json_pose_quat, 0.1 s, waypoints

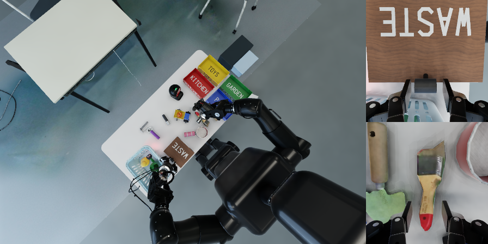R 375 -136 51, 0 -1 -100, -7 100 0, 46. L 309 257 121, 1 -26 -97, -100 -3 0, 46. Camera 385 66 1047, 7 -7 -100, -71 -71 0
{"right": {"position": [0.375, -0.136, 0.051], "rotation": [0.002, 0.034, -0.999, 0.003], "gripper": 0.046}, "left": {"position": [0.309, 0.257, 0.121], "rotation": [0.091, 0.713, -0.689, 0.091], "gripper": 0.046}}

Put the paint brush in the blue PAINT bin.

{"right": {"position": [0.375, -0.137, 0.051], "rotation": [0.003, 0.035, -0.999, 0.002]}, "left": {"position": [0.310, 0.258, 0.145], "rotation": [0.093, 0.711, -0.690, 0.099], "gripper": 0.048}}
